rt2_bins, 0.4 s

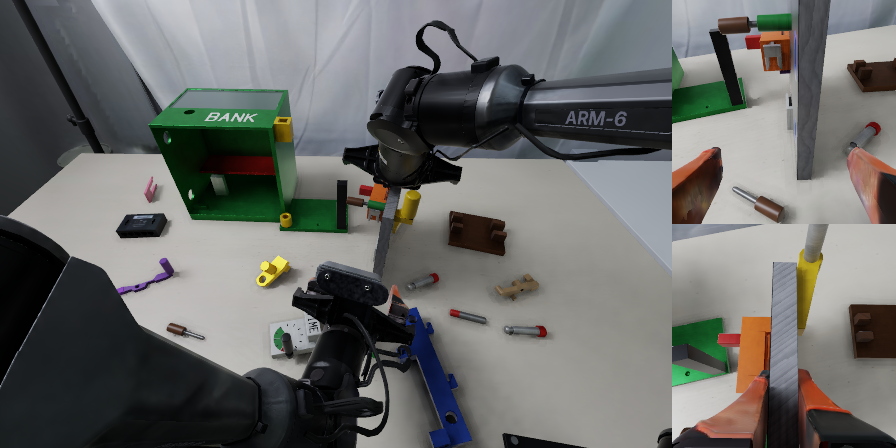R 395 -116 185, 60 -16 -78, -29 -96 -2, 16. L 253 -52 89, 90 -26 -34, -30 -95 -7, 86. Camera -14 -12 481, 72 0 -70, 0 -100 0

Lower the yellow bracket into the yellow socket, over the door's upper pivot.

0 128 128 128 128 128 128 255 135 167 141 144 120 119 0
